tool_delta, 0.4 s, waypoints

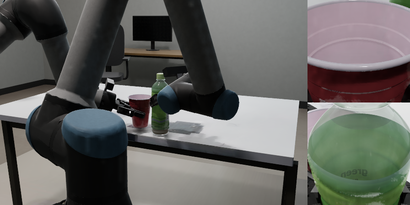R 25 289 1199, -46 47 75, 85 0 52, 52. L -48 339 1251, 93 34 14, 15 0 -99, 70. Camera 405, 0 23 97, 100 0 0

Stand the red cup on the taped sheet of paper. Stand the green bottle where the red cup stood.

R538491501483500509460 L513427434524500491461
